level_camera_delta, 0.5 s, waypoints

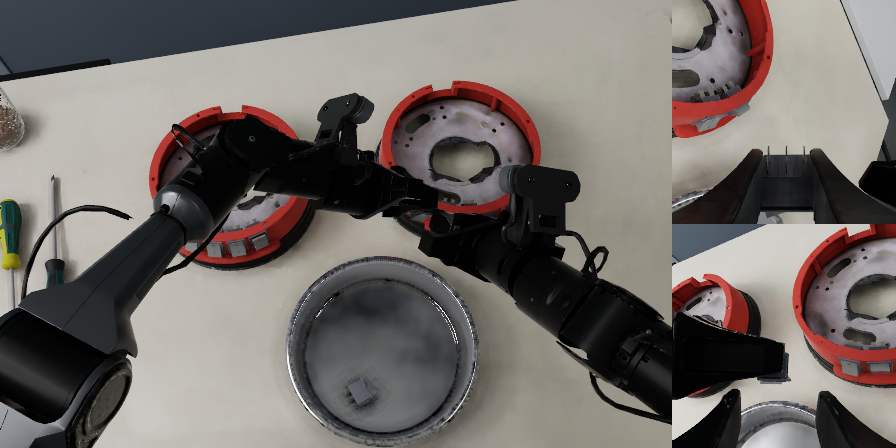R 102 646 306, -42 59 69, 87 48 12, 41. L 66 675 351, 83 55 13, 55 -74 -39, 25. Camera 852, -4 90 43, 100 4 0

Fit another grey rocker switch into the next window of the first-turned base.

R500500500500499500501 L516480502491496490475
